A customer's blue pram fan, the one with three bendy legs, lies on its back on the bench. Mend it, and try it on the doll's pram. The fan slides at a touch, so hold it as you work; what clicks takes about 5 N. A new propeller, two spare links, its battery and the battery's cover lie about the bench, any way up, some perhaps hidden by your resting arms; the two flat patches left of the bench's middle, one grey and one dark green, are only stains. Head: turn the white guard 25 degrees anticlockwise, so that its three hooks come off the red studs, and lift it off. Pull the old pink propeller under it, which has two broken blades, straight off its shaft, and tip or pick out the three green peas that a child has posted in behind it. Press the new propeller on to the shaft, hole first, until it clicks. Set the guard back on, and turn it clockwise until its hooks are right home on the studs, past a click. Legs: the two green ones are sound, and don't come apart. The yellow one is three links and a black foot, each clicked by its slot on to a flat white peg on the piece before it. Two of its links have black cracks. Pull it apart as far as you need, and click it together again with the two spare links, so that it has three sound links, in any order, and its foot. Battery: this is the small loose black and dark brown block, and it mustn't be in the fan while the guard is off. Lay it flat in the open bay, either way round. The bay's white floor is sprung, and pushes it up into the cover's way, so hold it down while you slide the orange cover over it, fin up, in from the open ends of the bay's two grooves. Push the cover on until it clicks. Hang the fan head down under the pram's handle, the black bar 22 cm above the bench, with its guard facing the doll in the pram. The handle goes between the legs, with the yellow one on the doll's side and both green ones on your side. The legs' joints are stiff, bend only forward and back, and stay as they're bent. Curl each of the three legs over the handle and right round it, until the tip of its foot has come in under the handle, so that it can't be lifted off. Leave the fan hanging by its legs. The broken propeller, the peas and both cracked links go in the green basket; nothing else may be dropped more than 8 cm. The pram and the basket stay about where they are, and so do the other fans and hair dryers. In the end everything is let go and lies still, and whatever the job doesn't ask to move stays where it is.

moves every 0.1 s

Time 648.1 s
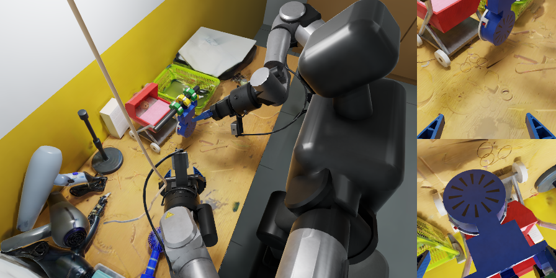C554 R491675404427566519447463424100e567612448 L478672345488551585599500514068e513598238

hold
hold
hold
hold
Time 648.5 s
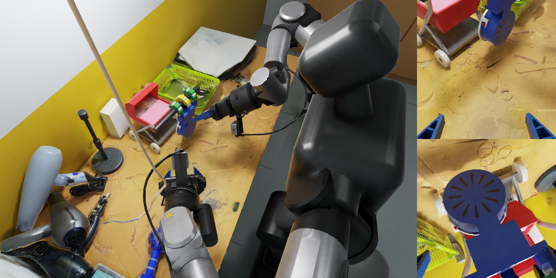C554 R491675404427566519447463424100e567612448 L478672345488551585599500514068e513598238

done
